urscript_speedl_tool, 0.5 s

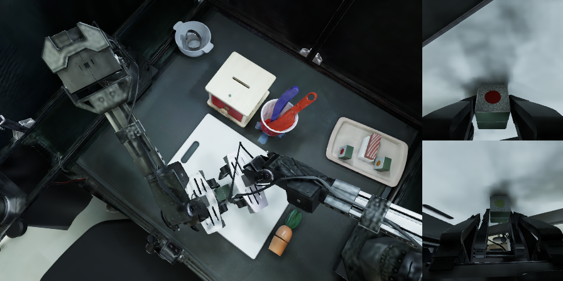R 35 648 22, -36 92 -14, 42 2 -91, 58. L 15 674 6, 35 92 17, -41 -1 91, 36. Camera 703, -2 97 24, 100 2 0

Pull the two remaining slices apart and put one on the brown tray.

speedl(in_tool([0.007, -0.002, 0.022, 0.00, -0.01, 0.03]), a=5) # right
rq_move(185) # right
speedl(in_tool([-0.001, -0.001, -0.001, 0.00, 0.00, 0.00]), a=5) # left
rq_move(255) # left
